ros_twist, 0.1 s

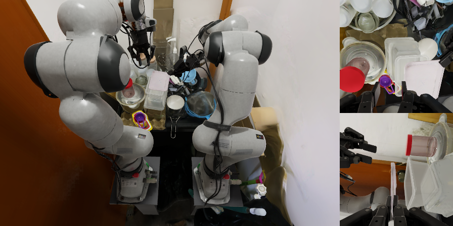R 446 23 322, -60 80 -2, 12 6 -99, 7. L 441 153 394, -14 -6 -99, -13 -99 7, 40. Camera -309 -5 959, 60 3 -80, 2 -100 -2

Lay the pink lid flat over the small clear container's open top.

right_twist: {linear: {x: 0.000, y: 0.000, z: 0.000}, angular: {x: 0.00, y: 0.00, z: 0.00}}
right_gripper: {position: 0.000}
left_twist: {linear: {x: 0.001, y: 0.000, z: 0.006}, angular: {x: 0.00, y: 0.00, z: 0.00}}
left_gripper: {position: 0.040}
